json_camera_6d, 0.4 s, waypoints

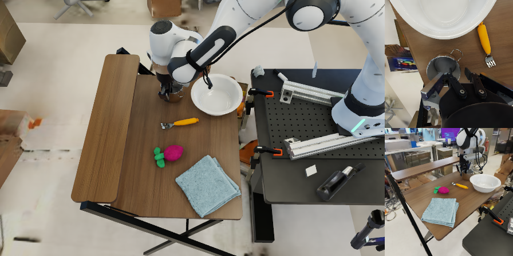R -96 -133 1268, 1 53 85, -23 83 -51, 45. Camera 1057, 0 -53 -85
{"arm": {"position": [-0.096, -0.133, 1.268], "rotation": [0.974, 0.189, -0.124, -0.226, 0.828, -0.513], "gripper": 0.045}}

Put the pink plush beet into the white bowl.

{"arm": {"position": [-0.095, -0.143, 1.250], "rotation": [0.974, 0.188, -0.124, -0.225, 0.827, -0.515], "gripper": 0.044}}
